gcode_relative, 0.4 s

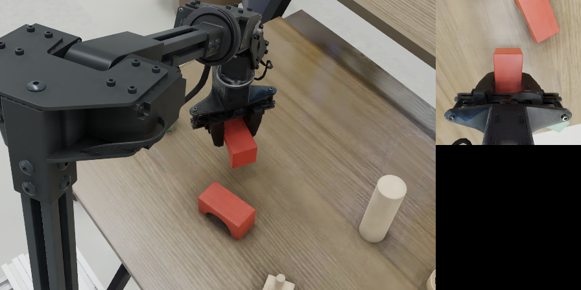R 294 156 60, -1 1 -100, -95 32 1, 30. Camera 21 -159 576, 38 47 -80, 78 -62 0

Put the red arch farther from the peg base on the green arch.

G91 G1 X1.7 Y47.5 Z15.1 A0.4 B-0.6 C16.3 S18.6
